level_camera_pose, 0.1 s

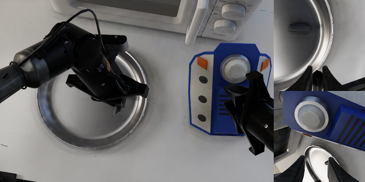R 177 713 150, -38 70 60, 18 70 -69, 29. L -39 792 161, 27 94 -22, 93 -31 -21, 12. Camera 893, 0 98 22, 100 0 0
R544678288462570560518570431029 L490698290527594478593469479012

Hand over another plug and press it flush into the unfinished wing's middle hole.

R540676286457567560522573435030 L496694290535590474593464502007
